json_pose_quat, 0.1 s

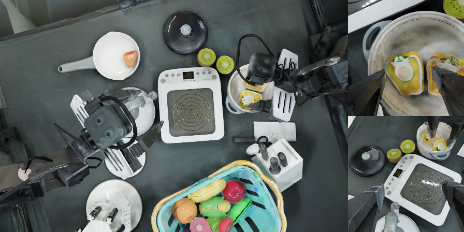R -21 -41 240, -26 80 -54, 95 31 0, 60. L 7 199 50, -7 -47 -88, -85 48 -19, 49. Camera 17 -2 788, -2 1 -100, 29 96 0
{"right": {"position": [-0.021, -0.041, 0.240], "rotation": [0.389, -0.512, -0.711, -0.283], "gripper": 0.060}, "left": {"position": [0.007, 0.199, 0.050], "rotation": [0.149, 0.468, -0.849, 0.196], "gripper": 0.049}}

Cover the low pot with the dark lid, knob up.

{"right": {"rotation": [0.389, -0.513, -0.711, -0.283]}, "left": {"position": [0.007, 0.202, 0.055], "rotation": [0.148, 0.467, -0.849, 0.197], "gripper": 0.048}}
